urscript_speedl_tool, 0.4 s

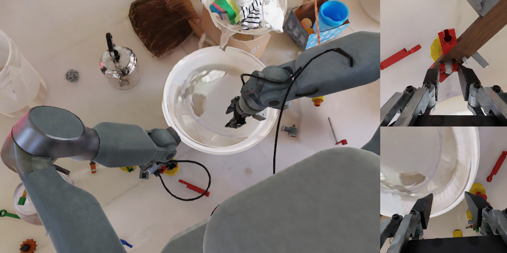R 131 898 321, -28 96 4, -9 1 -100, 49. L -86 1068 197, 1 100 0, -62 1 78, 25. Camera 1198, 0 95 31, 100 0 0

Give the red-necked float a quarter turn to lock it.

speedl(in_tool([0.000, 0.000, 0.000, 0.00, 0.00, 0.00]), a=5) # right
rq_move(130) # right
speedl(in_tool([0.000, -0.002, 0.003, 0.00, 0.00, 0.72]), a=5) # left
rq_move(255) # left
